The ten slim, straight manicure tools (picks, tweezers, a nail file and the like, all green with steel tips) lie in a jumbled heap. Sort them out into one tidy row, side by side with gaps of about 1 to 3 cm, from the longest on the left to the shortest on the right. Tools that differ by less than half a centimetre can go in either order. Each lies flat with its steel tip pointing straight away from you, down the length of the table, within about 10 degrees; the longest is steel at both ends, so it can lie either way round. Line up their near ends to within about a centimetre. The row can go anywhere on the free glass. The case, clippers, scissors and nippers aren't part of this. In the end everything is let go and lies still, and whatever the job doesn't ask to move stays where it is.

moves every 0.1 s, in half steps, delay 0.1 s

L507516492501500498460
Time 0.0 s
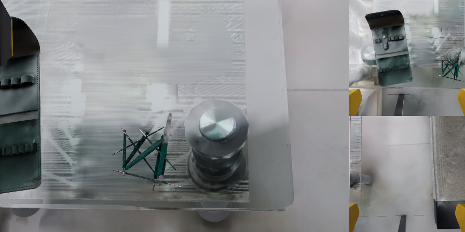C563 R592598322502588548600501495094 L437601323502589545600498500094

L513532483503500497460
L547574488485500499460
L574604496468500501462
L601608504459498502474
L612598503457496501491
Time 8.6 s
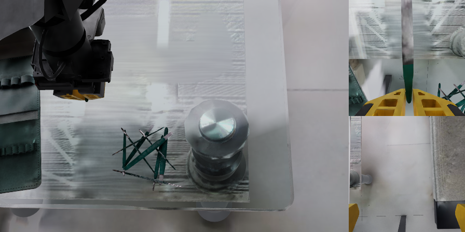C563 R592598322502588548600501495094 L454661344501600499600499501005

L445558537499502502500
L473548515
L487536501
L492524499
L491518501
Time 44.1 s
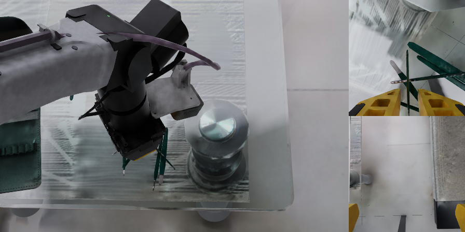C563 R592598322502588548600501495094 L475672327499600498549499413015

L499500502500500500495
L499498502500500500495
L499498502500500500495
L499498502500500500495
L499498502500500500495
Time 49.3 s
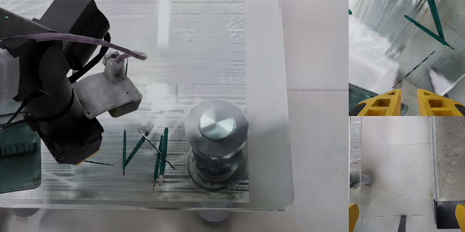C563 R592598322502588548600501495094 L457660321502600503572500431015

L510484512499340491500
L510486514499340491500
L508494512498340493500
L508500512498340495500
L506510507494340498500
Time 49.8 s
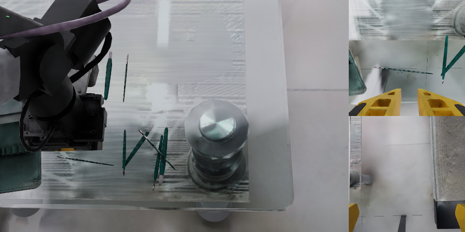C563 R592598322502588548600501495094 L458660321504600503598496519015

L502520505494340500500
L500530500493342502500
L496536494492344504500
L493546491490370505500
L492552493492394505500
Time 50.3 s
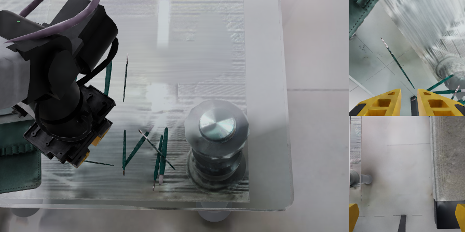C563 R592598322502588548600501495094 L460664320503600502545497589015

L493546495494432504500
L493538495494460504500
L493530495496478505500
L493528495496488505500
L493524495495492507500
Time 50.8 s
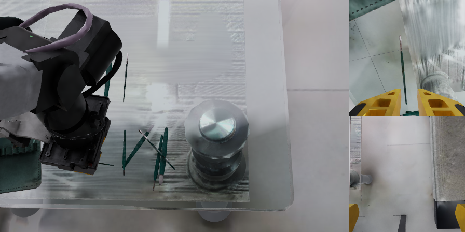C563 R592598322502588548600501495094 L460670320503600502519498598015

L493522495495494507500
L493516497496496505500
L493514497498496506500
L493512497498496506500
L493512497498496506500
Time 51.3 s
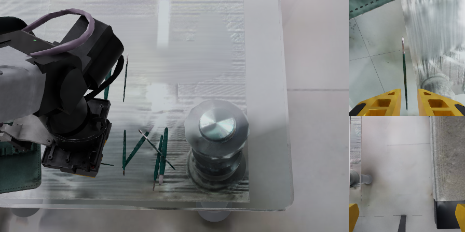C563 R592598322502588548600501495094 L460671320503600501518498598015

L492510499498496506500
L492510499498496506500
L492510499498496506500
L492510499498496506500
L492510499498498506500
L492510499498498506500
L494506500
L494504500
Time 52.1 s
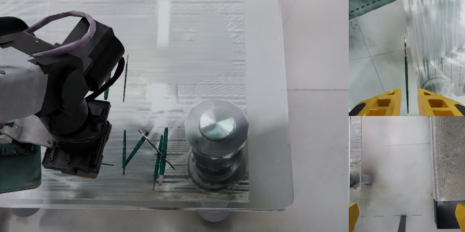C563 R592598322502588548600501495094 L460672320502600500517499598015

L494504500
L494504500
L494504500
L493504502
L496504500
L496502500
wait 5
L497500501499500502495
L497500501499500502495
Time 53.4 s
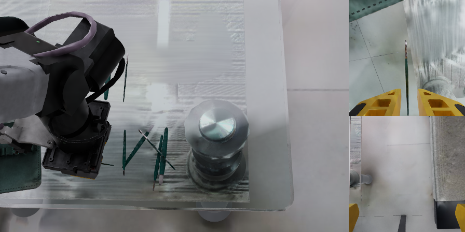C563 R592598322502588548600501495094 L460672320501600500517499599014

L499500502500500500494
L499500502500500500495
L499500502500500500495
L502500501500500500495
hold
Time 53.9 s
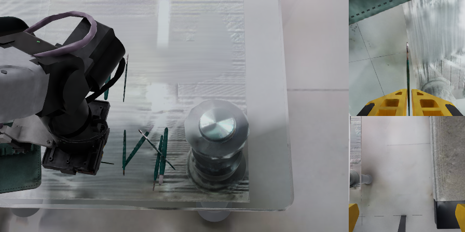C563 R592598322502588548600501495094 L459673320500600501517499599001

hold
L507456511506500496500
L513410522512500492500
L529400547511530493500
L549404574510560491500
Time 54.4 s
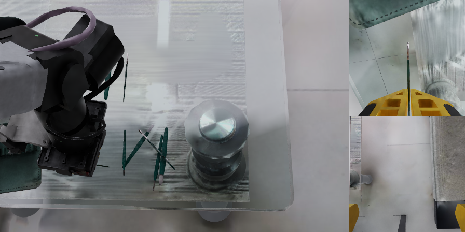C563 R592598322502588548600501495094 L459666321499600499519501598001

L559434588507600494500
L561464589503626499500
L564482590503644499500
L566484593506652496500
L568498598506654496500
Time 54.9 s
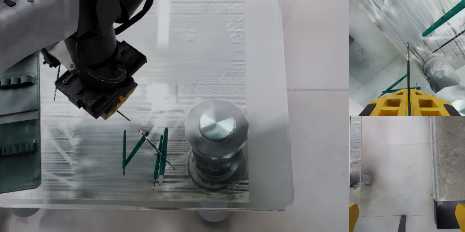C563 R592598322502588548600501495094 L471659339500600499577500563001

L569510601505652498500
L560530586506616496500
L548542567508578496500
L523540530503544497500
L508536507498526499500
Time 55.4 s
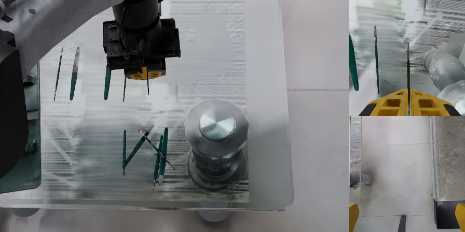C563 R592598322502588548600501495094 L480668353500600499600500505001

L503520499498516499500
L501518496498510499500
L503518499499506497500
L503514499
L503510497
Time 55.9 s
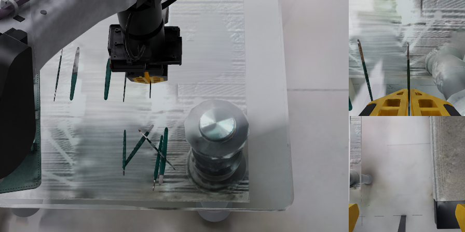C563 R592598322502588548600501495094 L480671353500600499600500500001

L503508497
L504506500
L504504500
L504504500
L504502500
L504502500
L504502500
L504502500
L504502500
L504502500
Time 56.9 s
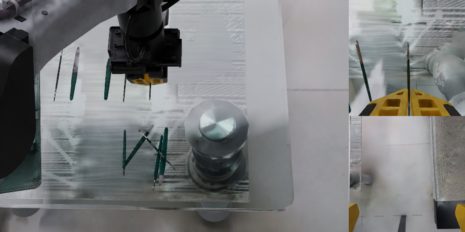C563 R592598322502588548600501495094 L480672353500600499600500499001

L504502500
L503502499
hold
hold
hold
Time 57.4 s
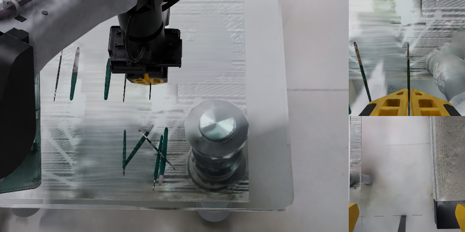C563 R592598322502588548600501495094 L480672353500600499600500498001

L506448507506500496514
L510394514514500492514
L496384482514498492510
L485386449514496490500
L469408405509492493500
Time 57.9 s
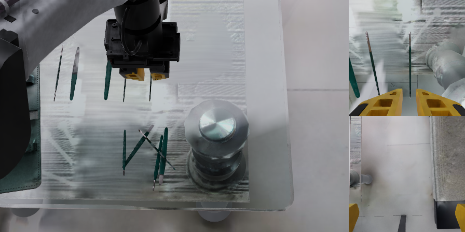C563 R592598322502588548600501495094 L478663349500600499600500498012

L463436388509488493500
L467468400507488494500
L471486417506488496500
L485506454503492497500
L494518476500492500500
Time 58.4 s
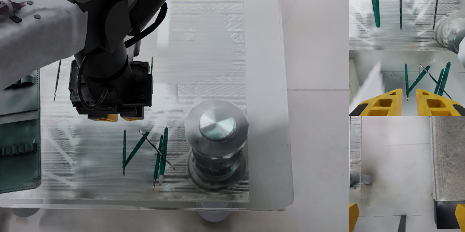C563 R592598322502588548600501495094 L471660329501600500600499501012

L500518494500494500500
L501518496497496501500
L501516496
L500512496
L501504498
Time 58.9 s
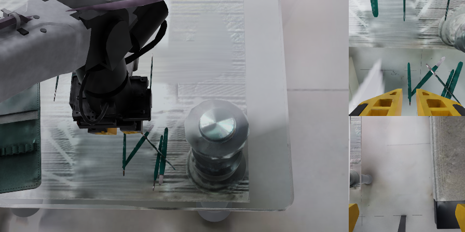C563 R592598322502588548600501495094 L470664328500600499600500502012

hold
hold
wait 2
L503510499
L503522499
L500530496
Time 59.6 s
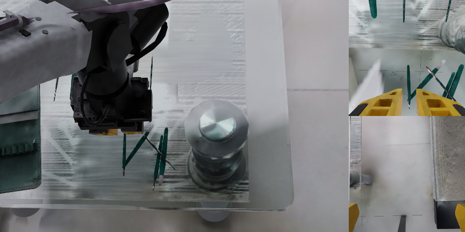C563 R592598322502588548600501495094 L471666329501600500600499503012

L498534493
L500530494
L500524496
L500516496
L499512497
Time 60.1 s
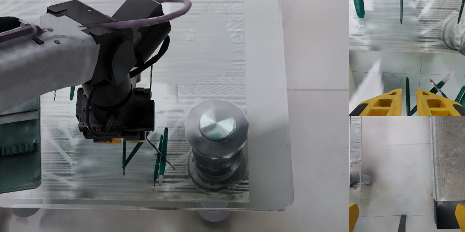C563 R592598322502588548600501495094 L471672328500600499600500503012

L499506497
L499504497
hold
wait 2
L501500498500498500495
L501500498500498500495
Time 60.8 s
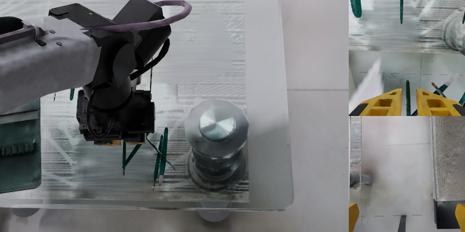C563 R592598322502588548600501495094 L471672328501600499600499503011

L499500497500498500495
L499500497499500502495
L499500497499500502495
hold
hold
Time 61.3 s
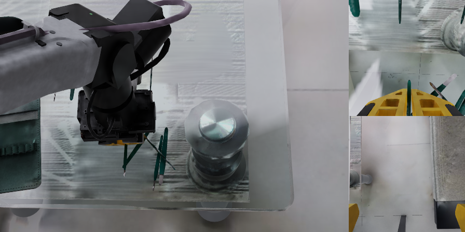C563 R592598322502588548600501495094 L471672328501600499600499504003

hold
L504452508505500498507
L511406517512500492500
L499382519515472489500
L489368524520442486500
L470404500514408490500
L457446484506384496500
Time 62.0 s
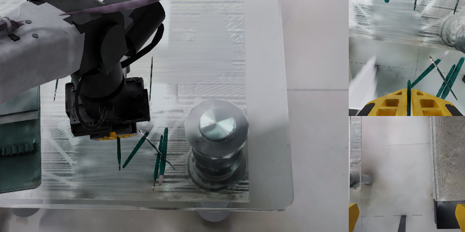C563 R592598322502588548600501495094 L469659326502600501597498523003

L455476477502370494500
L455488477502364494500
L458500480505364493500
L459508483507366492500
L464538482501398496500
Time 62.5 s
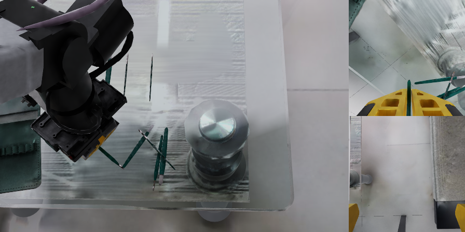C563 R592598322502588548600501495094 L461660320502600501552498585003

L470560484496432500500
L480552490497462503500
L487540495495478502500
L491522501499488502500
L493512506500494500500
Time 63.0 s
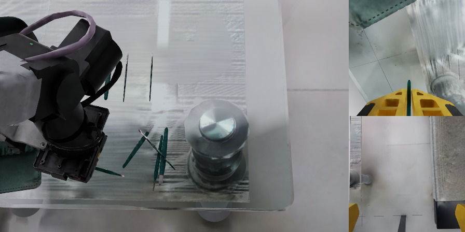C563 R592598322502588548600501495094 L459671317500600500526500596003

L499508502500498500500
L505508498502502501500
L505504498
hold
hold
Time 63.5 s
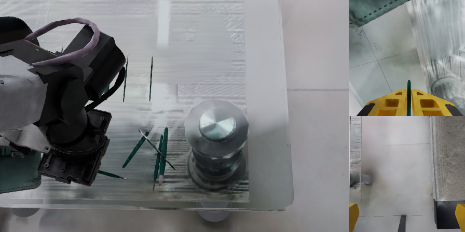C563 R592598322502588548600501495094 L459672317500600499527501596003

L499498504
L499498504
L497498503
L497498503
L497498503
L497498503
L497498503
L497498503
hold
L504454512508500496517
L511408521514500490517
L516402525516538491510
L522414532519578490500
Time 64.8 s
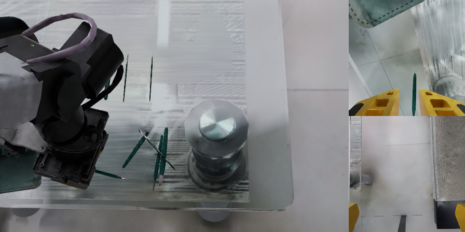C563 R592598322502588548600501495094 L459665317501600502529498596017

L517450517511614498500
L510468508507636503500
L511472511509648504500
L513472511510654502500
L514476509509658504500
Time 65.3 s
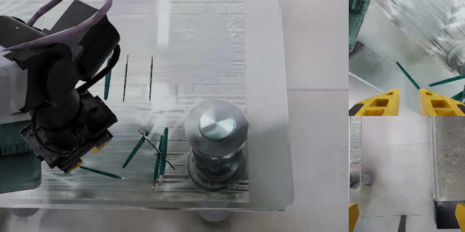C563 R592598322502588548600501495094 L460661318503600503587496550017

L515476510507660503500
L515480510507660503500
L515484510507660503500
L516492508506660502500
L514496507505662504500
